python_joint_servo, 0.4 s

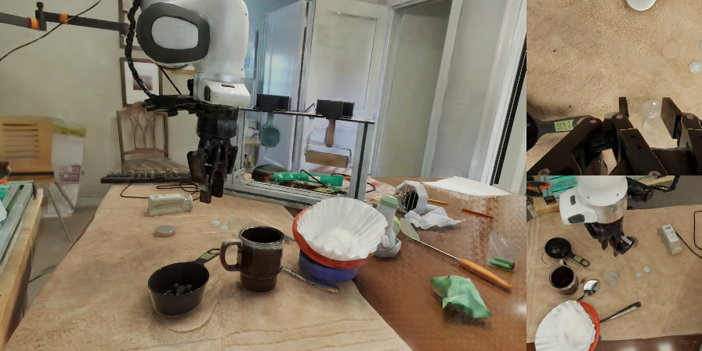R joints -9 5 -1 -153 4 157 37, 407 -66 111, -2 4 -100, 77 63 1, 38. Camera 209 -652 295, 45 86 -22, 89 -45 7
arm.servo_j([-0.165, 0.095, -0.012, -2.669, 0.067, 2.737, 0.643])
arm.gripper.move(0.038)

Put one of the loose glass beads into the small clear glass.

arm.servo_j([-0.064, 0.212, 0.001, -2.568, 0.000, 2.761, 0.874])
